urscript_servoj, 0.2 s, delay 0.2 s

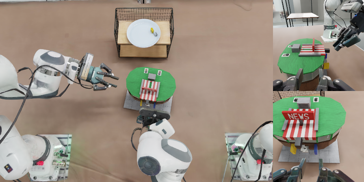R joints -11 -60 97 -130 26 131 80, 147 -26 174, 62 -13 -78, -20 -98 1, 28. L joints -51 -7 25 -153 -89 119 146, 292 151 224, -19 -91 -37, -98 21 -1, 31. Camera -41 28 1065, 32 2 -95, -1 -100 -3
servoj([-0.1986, -1.0490, 1.6904, -2.2772, 0.4527, 2.2942, 1.3969]) # right
rq_move(170) # right
servoj([-0.8949, -0.1274, 0.4301, -2.6773, -1.5512, 2.0739, 2.5508]) # left
rq_move(160) # left

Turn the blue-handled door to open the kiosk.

servoj([-0.2592, -1.0325, 1.7469, -2.3138, 0.4856, 2.3906, 1.3521]) # right
